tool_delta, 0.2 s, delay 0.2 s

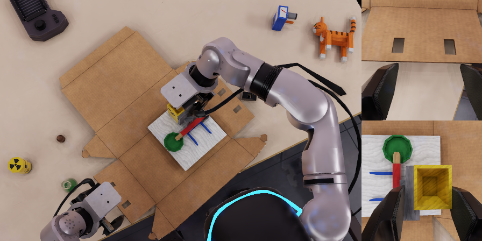R 5 832 219, -38 86 -35, -65 2 76, 44. L -153 880 8, 36 88 30, 66 -2 -75, 67. Camera 918, 0 98 22, 100 0 0

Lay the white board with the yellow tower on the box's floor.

R496495504500500500456 L500500500500500500499
